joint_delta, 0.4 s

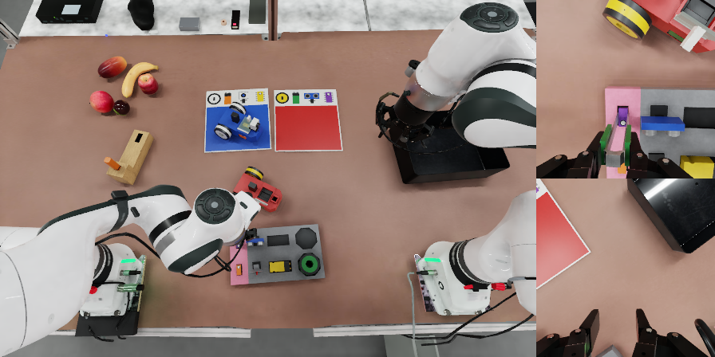R joints 75 -37 -35 -147 -23 115 89, 304 -295 294, 1 0 -100, -54 -84 0, 42. L joints -3 -22 -83 -152 -37 141 -57, 65 129 112, -2 3 -100, 6 -100 -3, 28. Camera -56 18 936, 36 1 -93, 0 -100 -2

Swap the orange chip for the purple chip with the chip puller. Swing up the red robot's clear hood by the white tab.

R500500500500500500500499 L455480550501498471502492
